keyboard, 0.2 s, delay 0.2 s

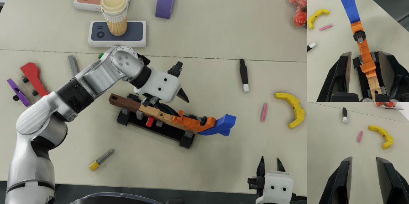R 272 607 122, 21 25 94, 96 -24 -15, 26. L 62 526 225, 74 59 -32, -54 23 -81, 32. Camera 683, 0 91 41, 100 0 0

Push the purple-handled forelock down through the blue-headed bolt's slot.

R> d16 f5 s8 e4 j2 L> a3 r5 s1 i4 e2 j1
